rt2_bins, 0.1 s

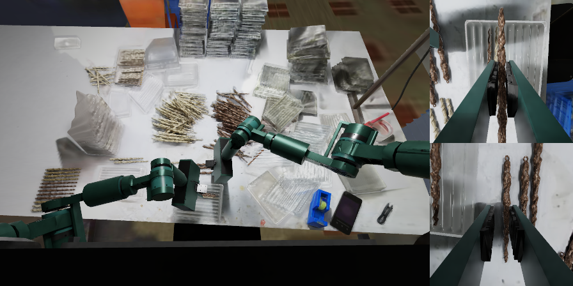R 350 9 47, -1 27 -96, 100 1 -1, 16. L 243 65 90, -3 -27 -96, -99 10 0, 9. Base. Camera 59 1 874, 46 0 -89, -1 -100 -1

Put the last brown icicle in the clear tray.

0 128 130 128 128 128 128 200 129 130 120 129 128 129 255 128 128 128
